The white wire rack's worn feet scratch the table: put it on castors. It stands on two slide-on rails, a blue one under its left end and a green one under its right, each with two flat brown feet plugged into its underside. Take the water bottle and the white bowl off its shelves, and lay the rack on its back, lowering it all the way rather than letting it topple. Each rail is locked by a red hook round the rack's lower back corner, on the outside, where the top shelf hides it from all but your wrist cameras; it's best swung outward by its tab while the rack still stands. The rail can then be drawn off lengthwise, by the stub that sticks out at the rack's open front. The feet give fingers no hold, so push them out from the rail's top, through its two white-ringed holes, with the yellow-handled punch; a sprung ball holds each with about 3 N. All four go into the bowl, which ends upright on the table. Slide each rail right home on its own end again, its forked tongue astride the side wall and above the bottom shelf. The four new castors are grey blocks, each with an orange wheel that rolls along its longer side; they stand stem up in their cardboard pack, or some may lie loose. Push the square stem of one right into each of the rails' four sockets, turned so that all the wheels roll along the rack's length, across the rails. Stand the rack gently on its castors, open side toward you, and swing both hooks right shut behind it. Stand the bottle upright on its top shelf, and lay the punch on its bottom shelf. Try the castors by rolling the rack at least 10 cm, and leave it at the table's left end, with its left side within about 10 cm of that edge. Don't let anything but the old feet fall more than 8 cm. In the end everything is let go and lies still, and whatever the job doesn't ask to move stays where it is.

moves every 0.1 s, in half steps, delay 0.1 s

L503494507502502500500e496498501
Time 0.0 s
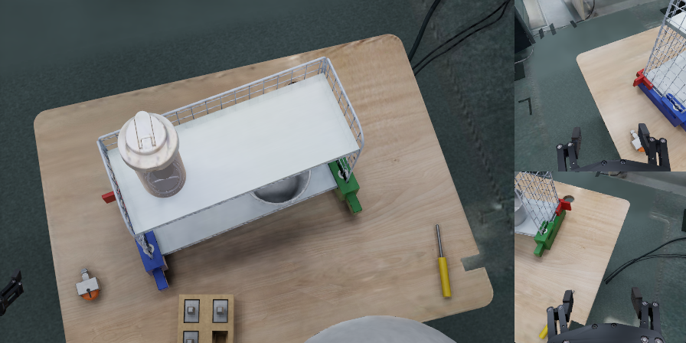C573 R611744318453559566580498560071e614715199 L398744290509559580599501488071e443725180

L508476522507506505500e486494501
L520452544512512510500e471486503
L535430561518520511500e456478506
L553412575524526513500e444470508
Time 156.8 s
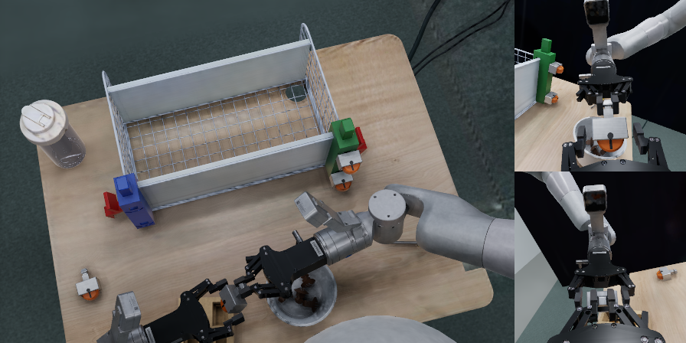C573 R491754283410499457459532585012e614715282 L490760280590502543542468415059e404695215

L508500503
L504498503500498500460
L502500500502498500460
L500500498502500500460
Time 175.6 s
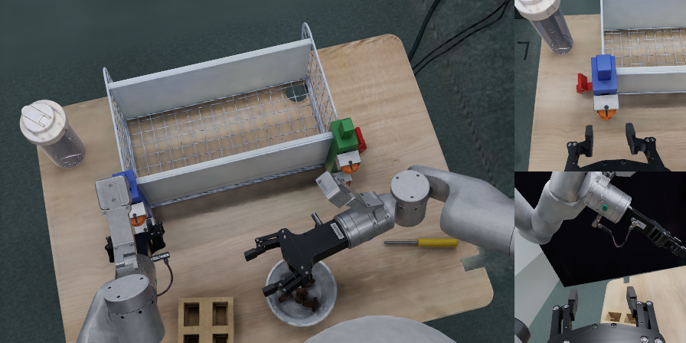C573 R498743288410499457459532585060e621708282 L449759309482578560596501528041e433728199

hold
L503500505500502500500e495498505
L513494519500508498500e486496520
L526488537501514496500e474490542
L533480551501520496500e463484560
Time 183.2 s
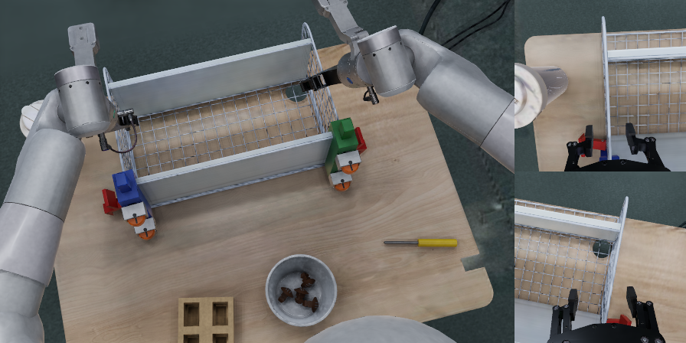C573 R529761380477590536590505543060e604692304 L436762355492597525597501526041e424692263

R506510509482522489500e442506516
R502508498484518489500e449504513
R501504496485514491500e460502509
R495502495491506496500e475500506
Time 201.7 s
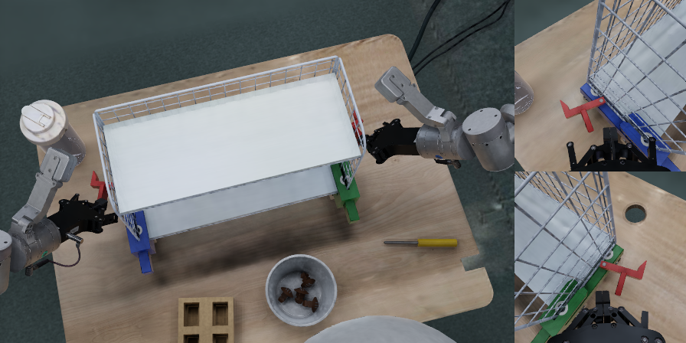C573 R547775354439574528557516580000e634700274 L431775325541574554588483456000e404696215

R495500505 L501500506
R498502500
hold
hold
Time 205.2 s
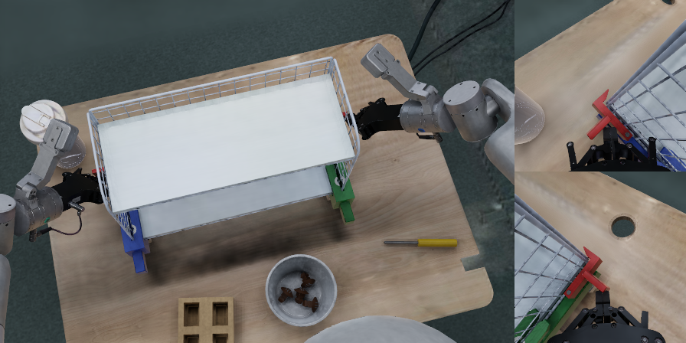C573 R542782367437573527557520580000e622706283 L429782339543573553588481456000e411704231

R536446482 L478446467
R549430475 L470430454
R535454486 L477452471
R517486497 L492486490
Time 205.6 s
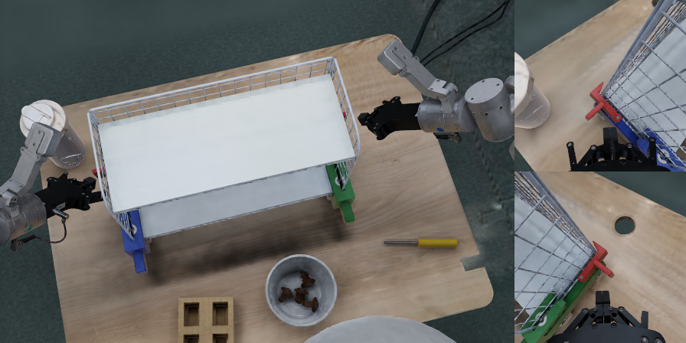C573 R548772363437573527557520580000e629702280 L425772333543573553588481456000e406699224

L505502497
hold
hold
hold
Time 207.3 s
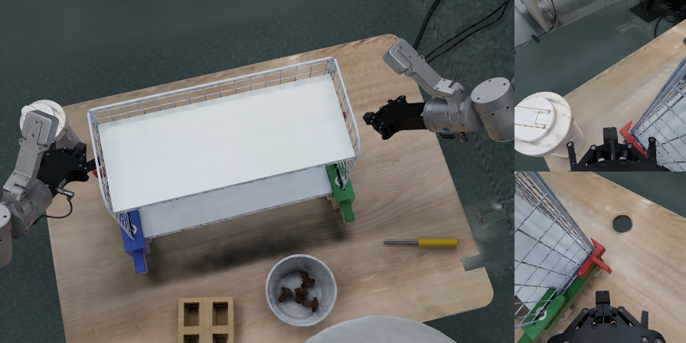C573 R549771363437573527557519580000e630700279 L422763349525558577595500468000e405696224

L474448542530470503500e495488503
L468450531527466499500e495488503
L463456522523466498500e497488506
L461462511521466498500e497490506
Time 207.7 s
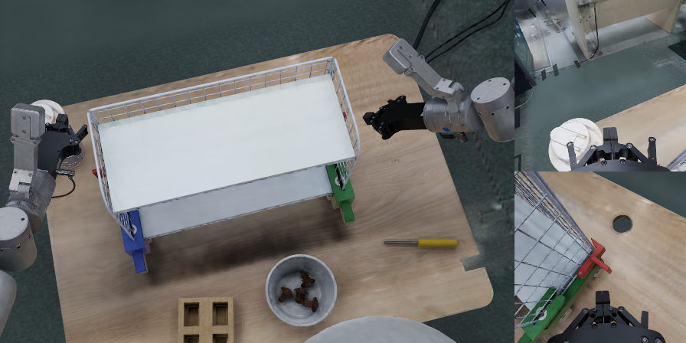C573 R549771363437573527557519580000e630700279 L415752358504541591600506493000e404694225

L459468501517468495500e497490504
L463478493513472494500e498492502
L465482492511474496500e498492502
L475490491507480497500e498494502
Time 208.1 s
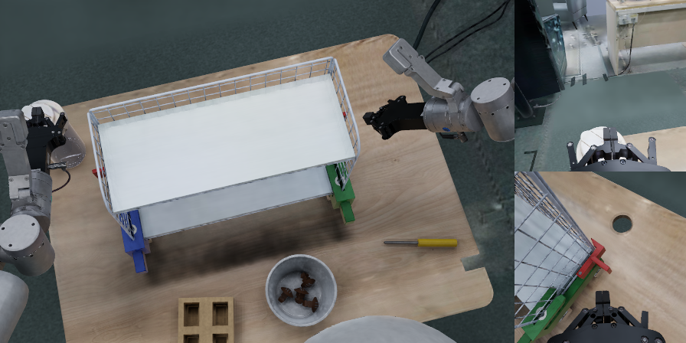C573 R549771363437573527557519580000e630700279 L406746357483530594598502517000e404692226

L487492494504490499500e498496502
L496496497e498498500
hold
hold
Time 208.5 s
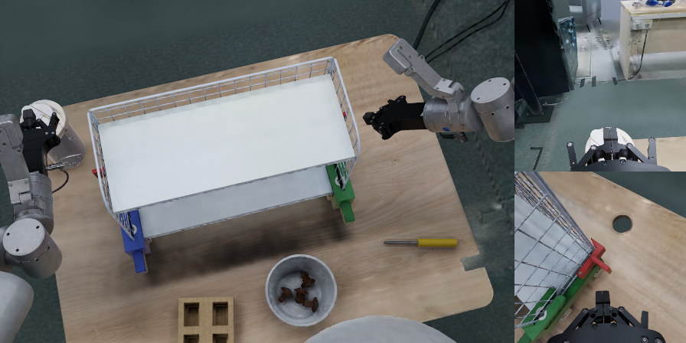C573 R549771363437573527557519580000e630700279 L404746356477528593597500524000e404691226

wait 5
L498498502500500500540
L498500502500500500540
L500500500500500500540
L502500500498500500540
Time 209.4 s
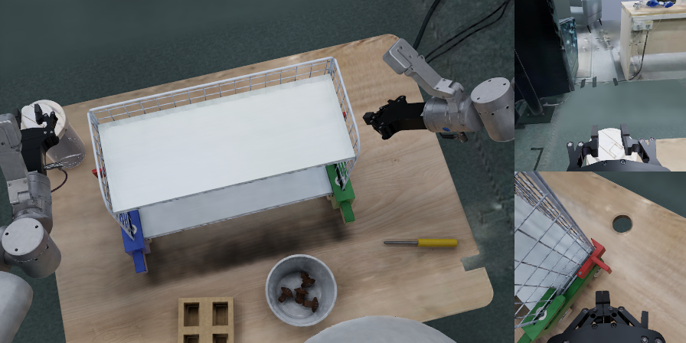C573 R549771363437573527557519580000e630700279 L403745356476528593597500524034e403691226

L502500500498500500530
L502498500500500500517
L502500500500500500505
hold
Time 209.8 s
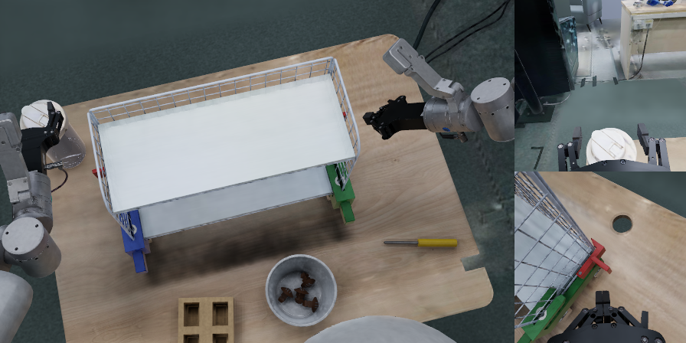C573 R549771363437573527557519580000e630700279 L403745356476528593597500524069e404691226

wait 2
L496528511
L492556523500498500500
L499550518
L501550516
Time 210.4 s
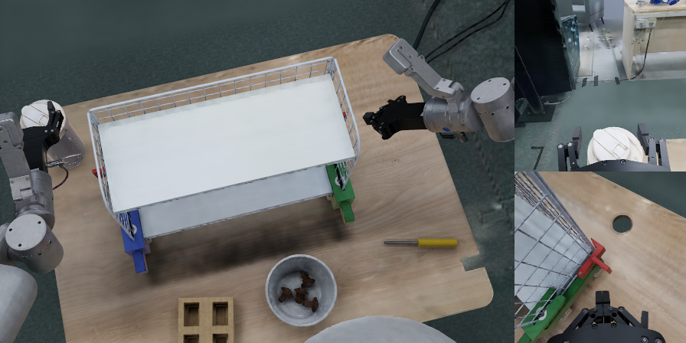C573 R549771363437573527557519580000e630700279 L402751359475528593597500526069e406695230

L494560521
L499552514
L503522505498500500460
L502504502500500500460
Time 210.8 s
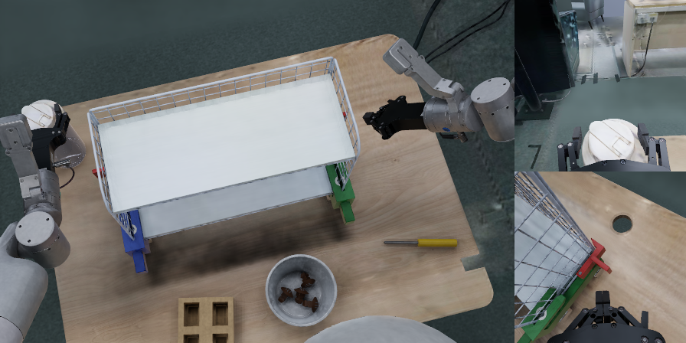C573 R549771363437573527557519580000e630700279 L401760362475528593597500526064e409699234

L502500500500500500460
L502500500500500500460
L502500500500500500460
L502500500500500500460
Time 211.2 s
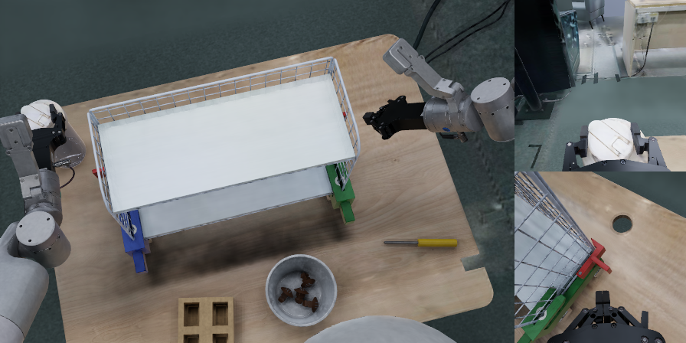C573 R549771363437573527557519580000e630700279 L401760362475528593597500526052e409699234

L502472500
L502440500
L497418504
L497416504
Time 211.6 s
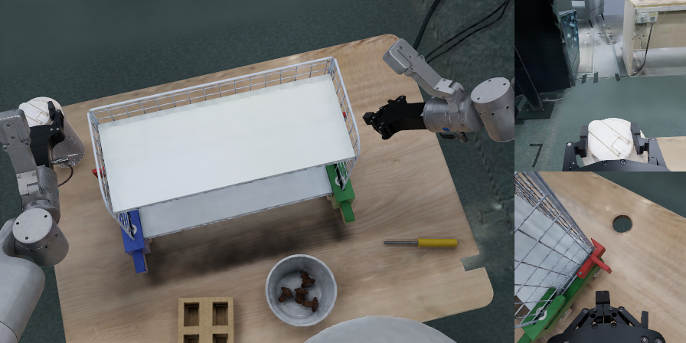C573 R549771363437573527557519580000e630700279 L402754362475529592597501526052e407696233

L499418504
L499418504
L499448504
L500478502
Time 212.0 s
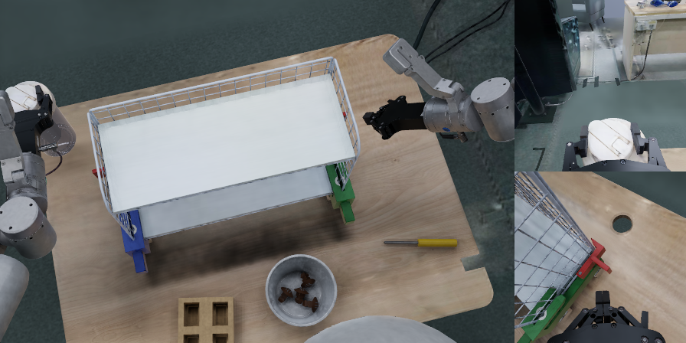C573 R549771363437573527557519580000e630700279 L402741362475529592597501526052e404691229

hold
hold
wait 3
L507486505502504498490e498498500
L527450517506514499490e496490497
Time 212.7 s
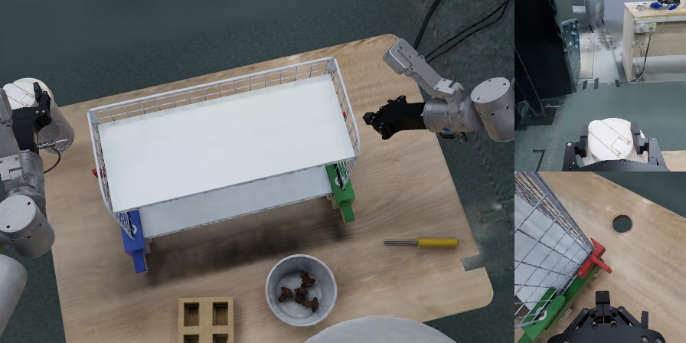C573 R549771363437573527557519580000e630700279 L402738362475529593597500526052e403689229

L555402531511526498490e493480493
L579356533514538499490e490472490
L600324522518546501490e489466484
L611304502520552504490e488462479
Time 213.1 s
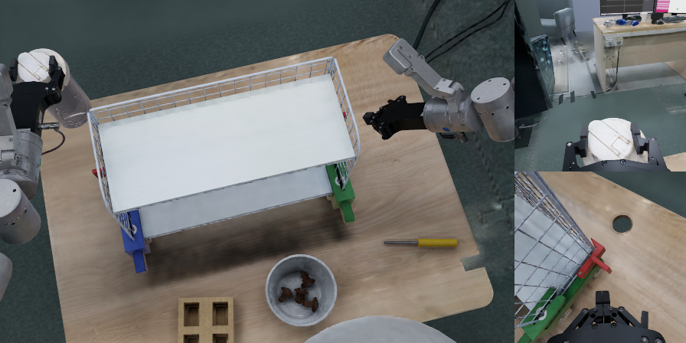C573 R549771363437573527557519580000e630700279 L415718367497523597600498503052e402685227

L618304477519554508490e488462477
L616314454518552511490e490464476
L607338438516548513490e492468476
L590370433512540512490e494474479
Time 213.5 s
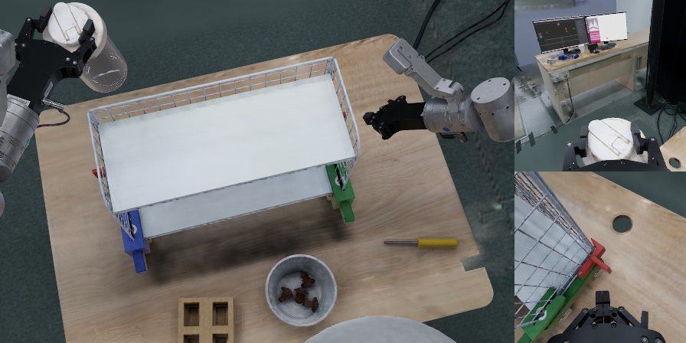C573 R549771363437573527557519580000e630700279 L440681361534513593594504465052e400678223

L566408441510530512490e495480483
L540446461507518507490e498488489
L515478484502506502490e499496496
L503494496
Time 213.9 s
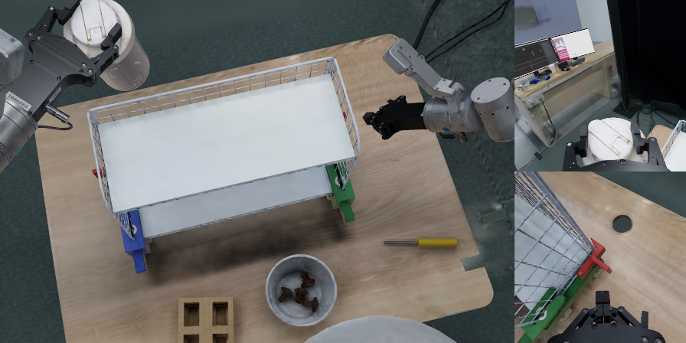C573 R549771363437573527557519580000e630700279 L452665351550511586585512449052e399675219

hold
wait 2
L521522488494510501490e500500500
L559576454477528504490e499500496
L582614421463542503490e499500492
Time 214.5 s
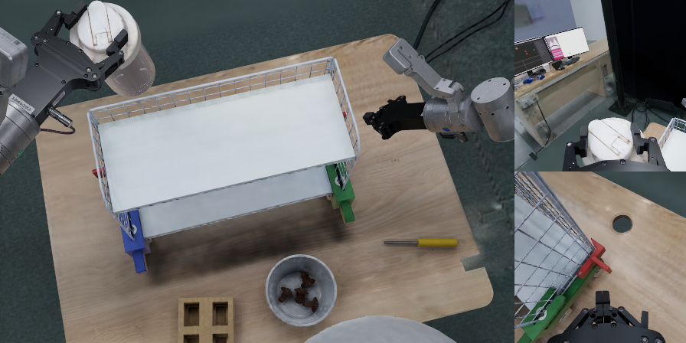C573 R549771363437573527557519580000e630700279 L454666350553512584583512446052e399675219

L564594428467534502490e499500492
L524542468486514501490e501500496
L503510494
hold
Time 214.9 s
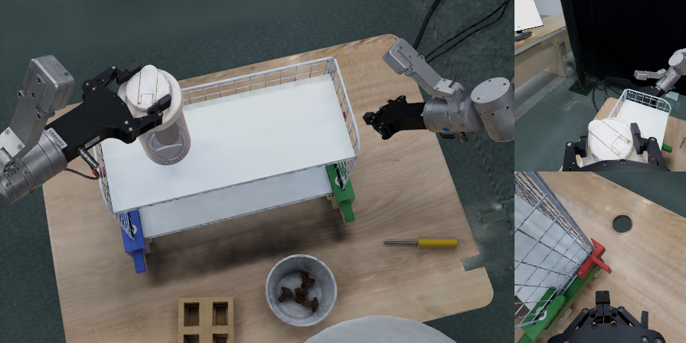C573 R549771363437573527557519580000e630700279 L466682337569528567569500428052e399675218

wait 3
L502532500
L502562500
L500572498496498499490
L500540498496498499519
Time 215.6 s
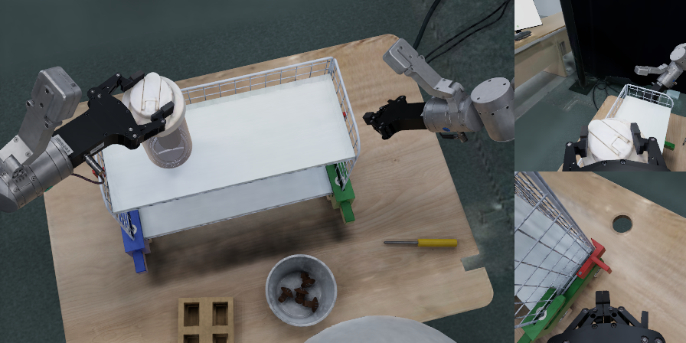C573 R549771363437573527557519580000e630700279 L466690338569528567569501428052e399676218

L500512498498500500519
L500500500500500500516
hold
hold
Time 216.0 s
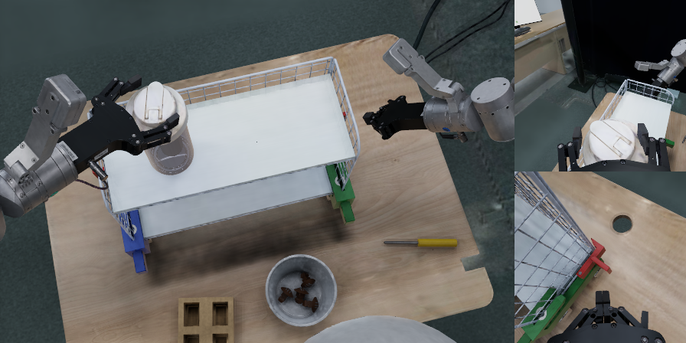C573 R549771363437573527557519580000e630700279 L466693337569528567570500428069e399676217

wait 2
L477470480
L457440459
L449424458502498500465
L458426462502500500465
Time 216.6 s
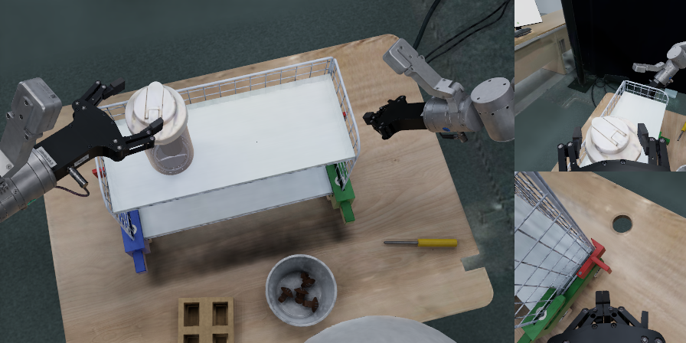C573 R549771363437573527557519580000e630700279 L461685332569528567570499428064e399673212

L477456480500500500475
L492484497500498500493
hold
hold
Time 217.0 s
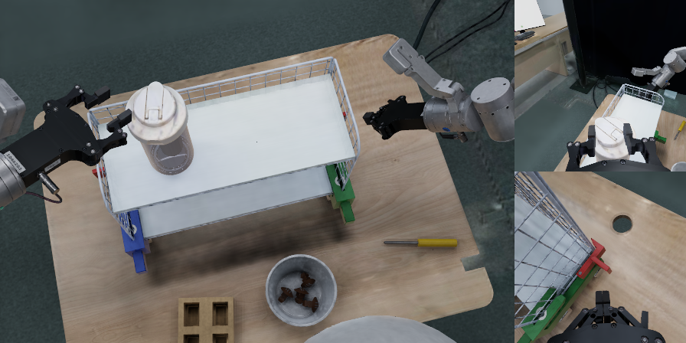C573 R549771363437573527557519580000e630700279 L457678329569528567570500428035e399671207

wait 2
R502502498e502500498
R505508497504498503500e503500494
R511514496505496505500e506500491
R522526490503496507500e508500487
R529532485505496507500e511498484
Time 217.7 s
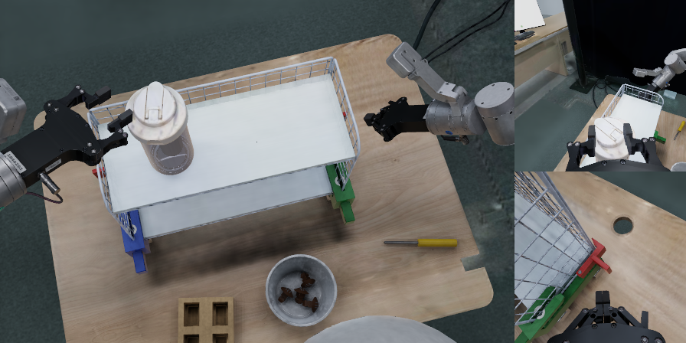C573 R550772363434570528555519582000e631700278 L457678329569528567570500428034e399671207

R537538476507492507500e513498482
R543542467509490508500e516496481
R552544461509488506500e516494479
R558546450509486506500e516494477
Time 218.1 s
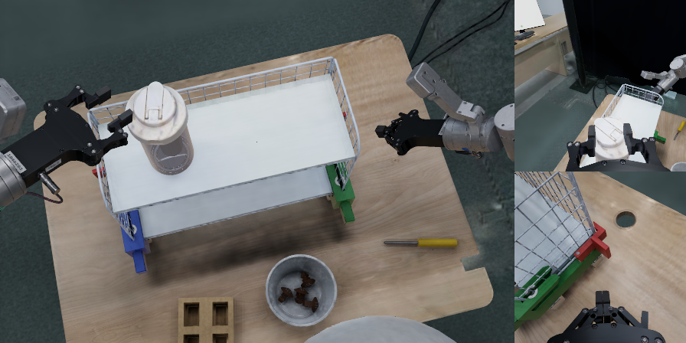C573 R556778358428563528548516586000e634700274 L457678329569528567570500428034e399671207

R562544440509484506500e516494477
R566544429509480504500e516492477
R569540421510478502500e516490477
R572536416510478502500e516490477
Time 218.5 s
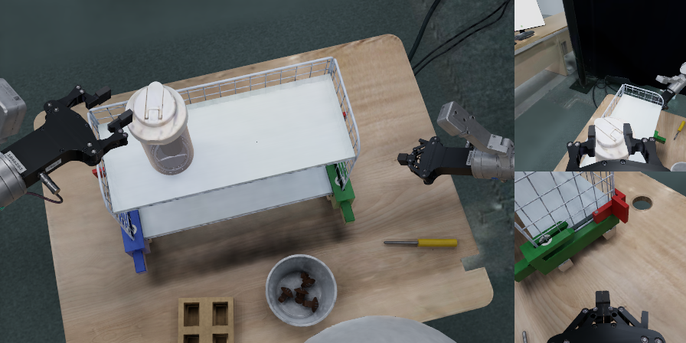C573 R567785346421557523534510593000e637698270 L457678329569528567570500428034e399671207

R572534409508478501500e516488479
R570532407506476499500e514488480
R567524411507476497500e513488484
R562518416506478499500e511488484
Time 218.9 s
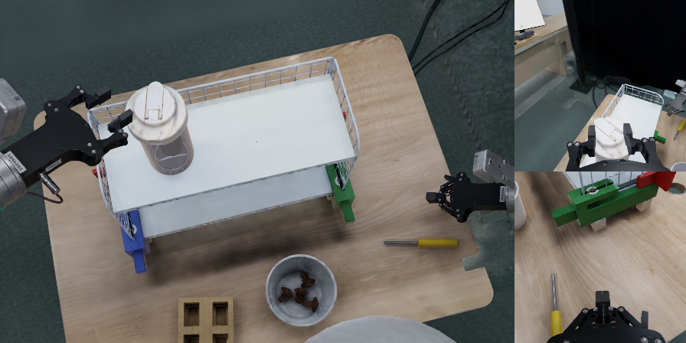C573 R580790328417554513517504598000e640696266 L457678329569528567570500428034e399671207

R557516423504480499500e508490487
R546514435502484498500e508492489
R535508452500488498500e505494493
R524506470500492498500e503496494
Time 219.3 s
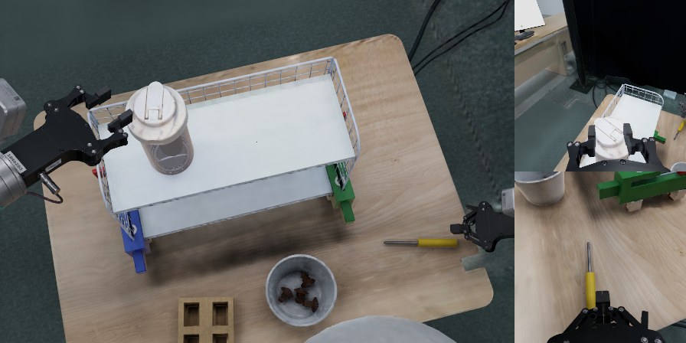C573 R590792315416554504504500600000e641694263 L457678329569528567570500428034e399671207

R510504488e502498498
R503502496
hold
hold
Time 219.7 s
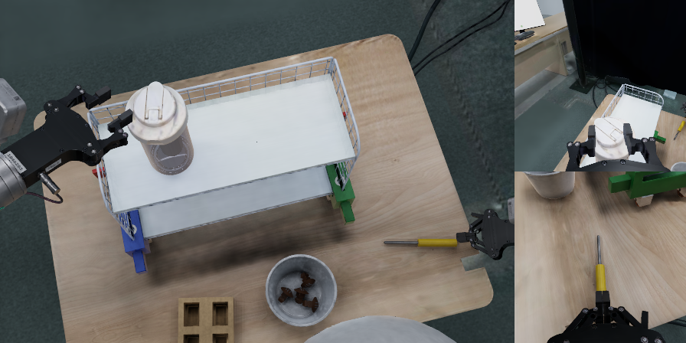C573 R592793312416554501502500600000e642694263 L457678329569528567570500428034e399671207

hold
R502500498500500500534
R502500500500500500534
R500500500500500500527
R500500500500500500508
hold
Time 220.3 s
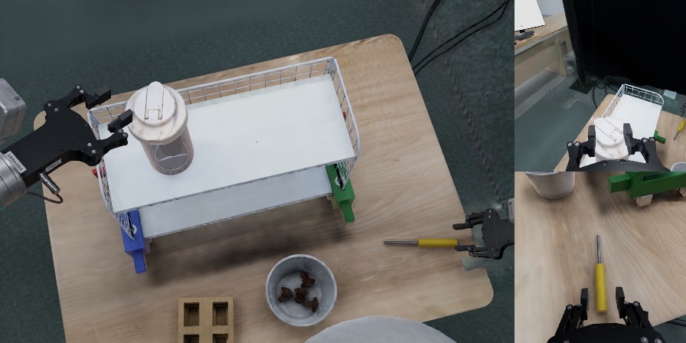C573 R592793312416554501502500600034e641694263 L457678329569528567570500428034e399671207

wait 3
R494512499
R490522500
R484528499
R484528501
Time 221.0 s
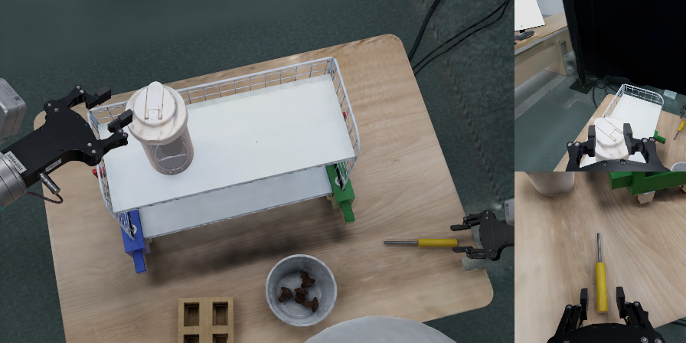C573 R591796312416554501501500600034e640696263 L457678329569528567570500428034e399671207

R484528501
R484526501500502500500
R484526501
R484528499
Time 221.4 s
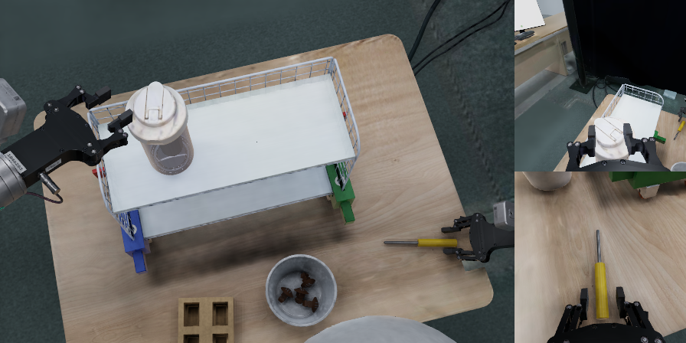C573 R589801312416555502502500600034e638701264 L457678329569528567570500428034e399671207

R490518500498500500466
R494506501500500500466
R500500502500500500479
R500500500500500500487
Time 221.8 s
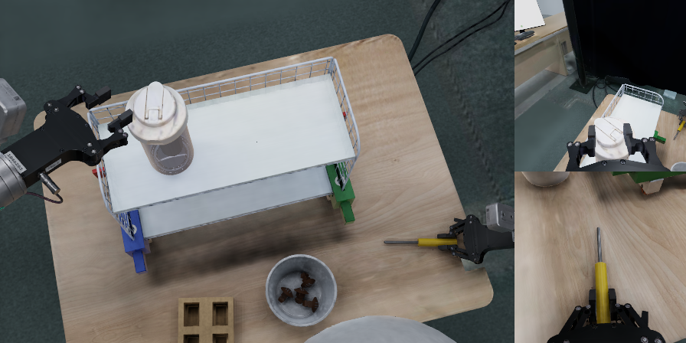C573 R587804312416555502502500600015e636703264 L457678329569528567570500428034e399671207

R498500500500500500487
R498500500500500500487
R500478500
R500454500
R504442501
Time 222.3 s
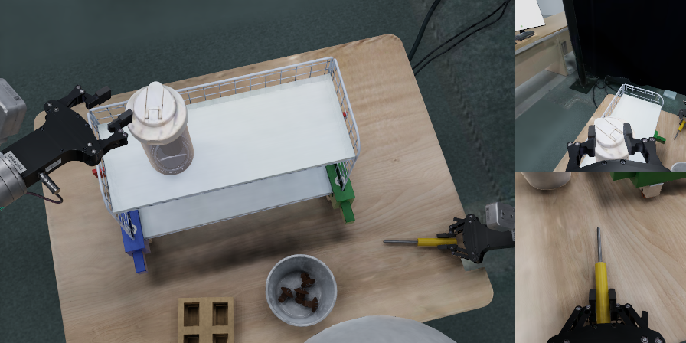C573 R587801312416555501502500600015e638700264 L457678329569528567570500428034e399671207

R504442499
R502442498
R502442500
R502466500
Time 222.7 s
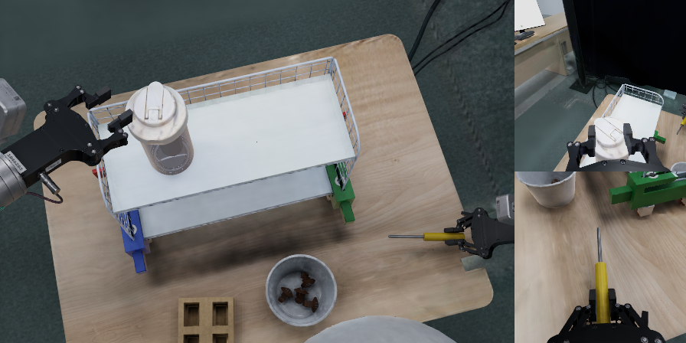C573 R587789312416555501502500600015e643690263 L457678329569528567570500428034e399671207

R502490500
hold
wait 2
R480504498500502502490e498506498
R426512493499504508490e493526493
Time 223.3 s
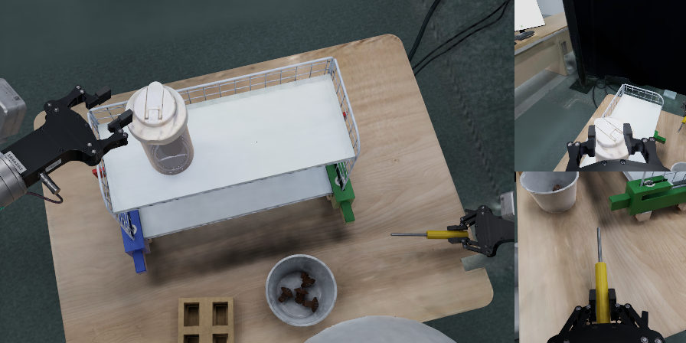C573 R587786312416555502502500600015e644688262 L457678329569528567570500428034e399671207

R361520481499506514490e487552481
R316514474503512519490e482570466
R307494477507518520490e478576451
R327472489511524518490e477572439
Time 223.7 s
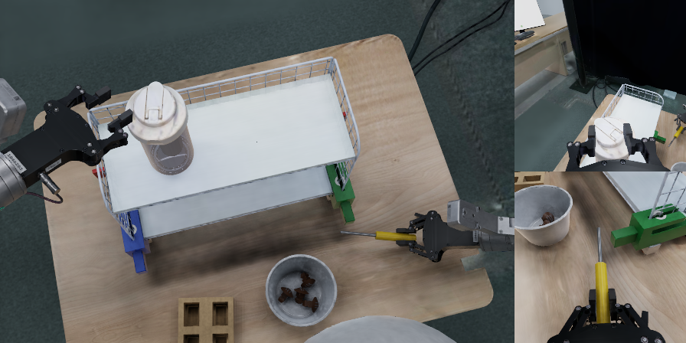C573 R559789311413548510510497599015e642697257 L457678329569528567570500428034e399671207

R367456506514530515490e478560433
R414454515512528510490e481544440
R453468510509518506490e488526457
R484488501504508503490e493510480
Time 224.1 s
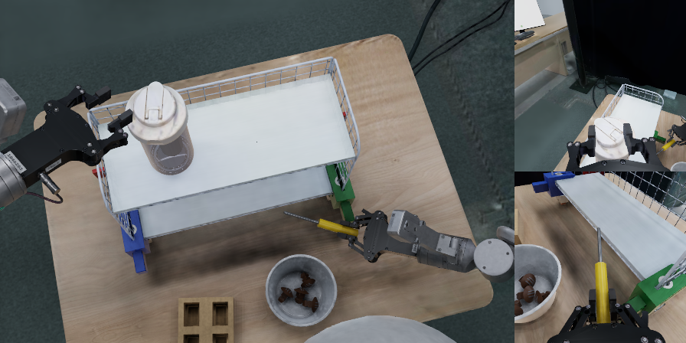C573 R536781314414539531529488595015e638708247 L457678329569528567570500428034e399671207

R494498497
hold
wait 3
R493500503500504502490e497506495
R478500508497512504490e486520485
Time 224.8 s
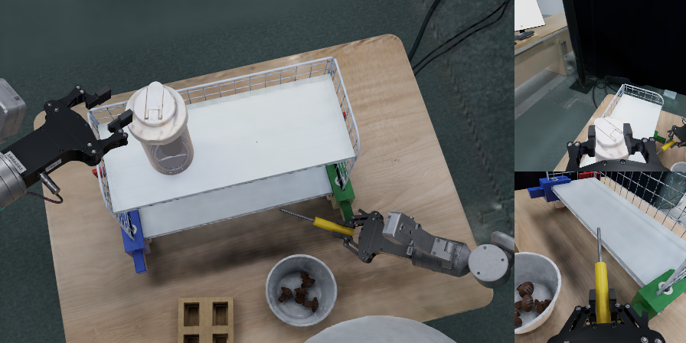C573 R534781314414538534532488594015e637710244 L457678329569528567570500428034e399671207

R459502513497524506490e472538473
R446498519496536509490e457552458
R441496520492544511490e443560445
R447492523490550510490e432560437
